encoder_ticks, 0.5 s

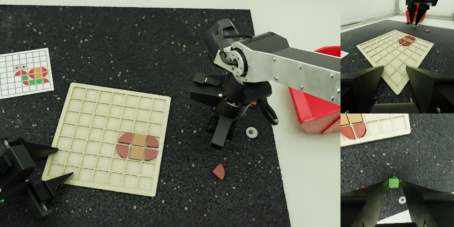R joints 21 107 66 -46 0 -45, 306 -178 34, 1 0 -100, 92 -40 1, 34. L joints -15 99 7 50 31 29, 238 132 14, 47 -66 -58, -84 -55 -5, 54. Camera 9 3 691, 44 -11 -89, -5 -99 10
2287,3269,2794,1523,2053,1533,34,1877,3171,2130,2617,2397,2373,54

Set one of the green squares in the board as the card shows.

2282,3289,2792,1532,2048,1530,35,1877,3187,2117,2578,2364,2377,52
